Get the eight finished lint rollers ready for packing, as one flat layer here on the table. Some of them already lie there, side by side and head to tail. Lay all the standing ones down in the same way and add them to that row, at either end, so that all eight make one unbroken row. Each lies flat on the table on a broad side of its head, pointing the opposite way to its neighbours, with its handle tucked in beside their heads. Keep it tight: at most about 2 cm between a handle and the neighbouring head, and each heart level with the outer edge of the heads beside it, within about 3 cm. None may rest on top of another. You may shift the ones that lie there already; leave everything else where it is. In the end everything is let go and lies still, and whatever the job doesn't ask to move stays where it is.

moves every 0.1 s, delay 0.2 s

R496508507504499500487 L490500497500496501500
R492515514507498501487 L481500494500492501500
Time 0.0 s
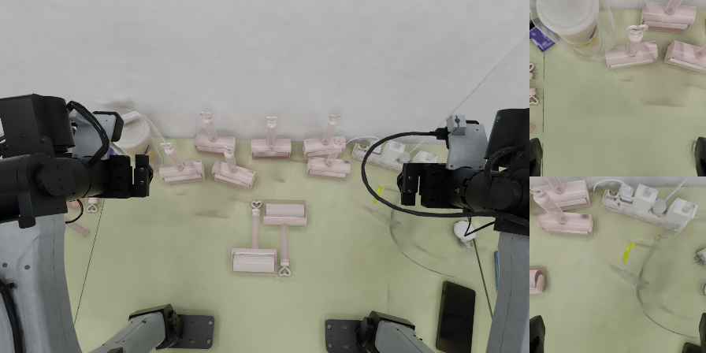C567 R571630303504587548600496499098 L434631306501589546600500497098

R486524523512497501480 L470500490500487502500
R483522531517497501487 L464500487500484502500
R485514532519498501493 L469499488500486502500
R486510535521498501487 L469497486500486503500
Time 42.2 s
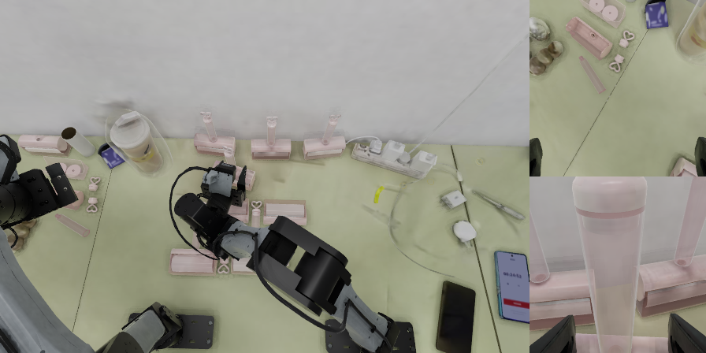C567 R479684337527515595596496474057 L399631293472589537588507548098

R496499504499497502500
R497499504499498502500
R497500504
R498499504499498501460
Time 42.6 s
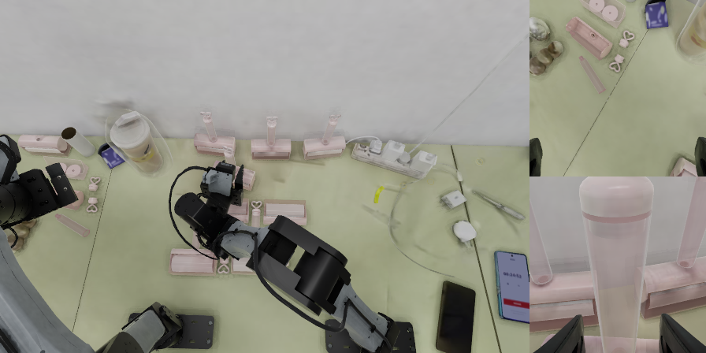C567 R478684337526515595597496474049 L399631293472589537588507548098

R498499503500499501460
R499500501500499500471
R499500500500499500480
R499500500500499500480
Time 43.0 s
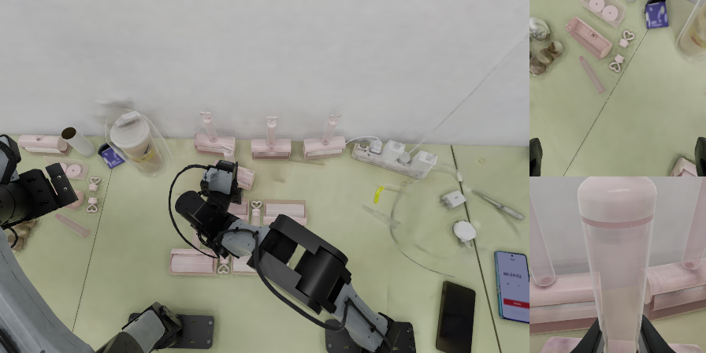C567 R478684338525516596597497476020 L399631293472589537588507548098

R499500500500500500480
R500494500
R500488500
R500477499
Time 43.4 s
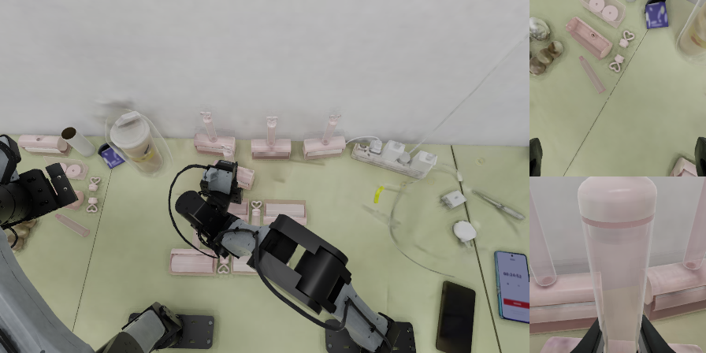C567 R478684338524516596597497476020 L399631293472589537588507548098

R500465499
R501466499
R500468500502501503490
R500475500502501503490
R501481500502501503490
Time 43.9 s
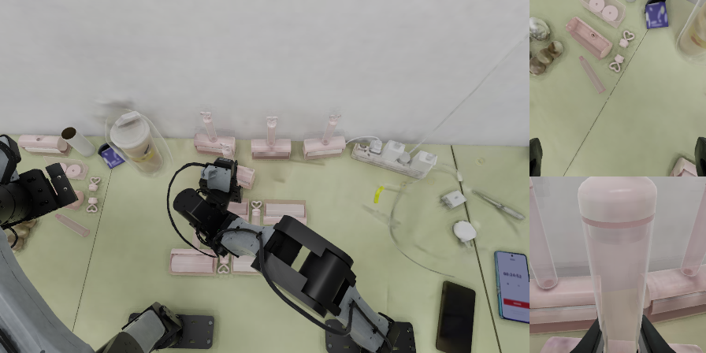C567 R478681338524517596597494477020 L399631293472589537588507548098

R501481499502501503490
R501480500503501503490
R501481500503501503490
R501486500502501503490
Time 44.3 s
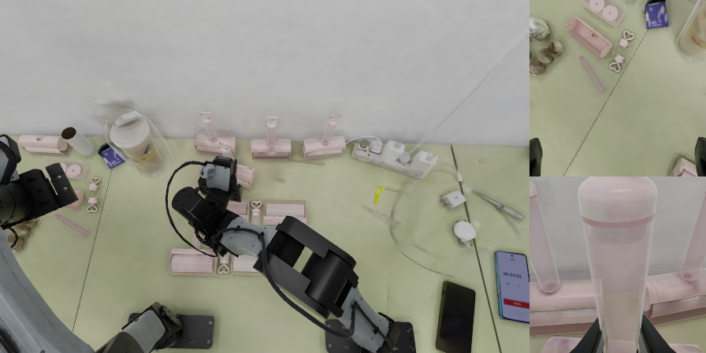C567 R477680338524518596597494477021 L399631293472589537588507548098

R501493500
hold
hold
hold
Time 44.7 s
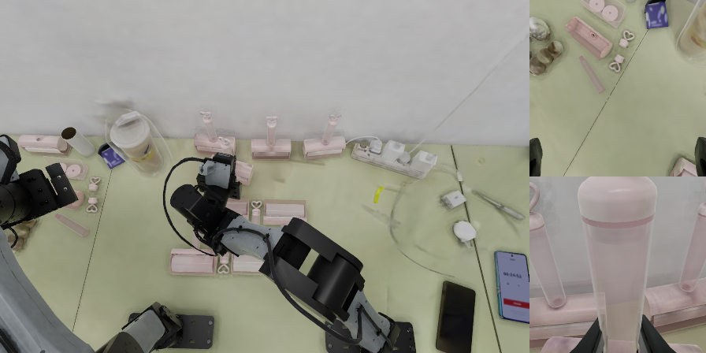C567 R477675338523517596597497477021 L399631293472589537588507548098

hold
R509495500497499500490
R518489500493497500490
R532480496486495501490
R543477492480493502490
R544487485476491501490
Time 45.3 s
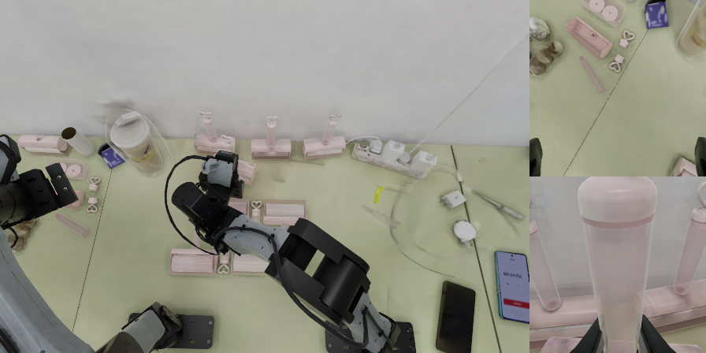C567 R480672338523519595597497477021 L399631293472589537588507548098

R541503478473490500490
R529521476475490497490
R527531472473490496490
R529532468471490497490
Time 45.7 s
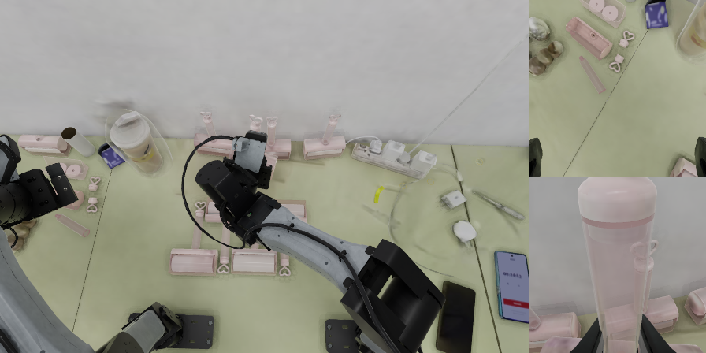C567 R495658336517534592598501481020 L399631293472589537588507548098

R526526472475492498490
R528522469475493500490
R528524466473493501490
R521527470477493500490
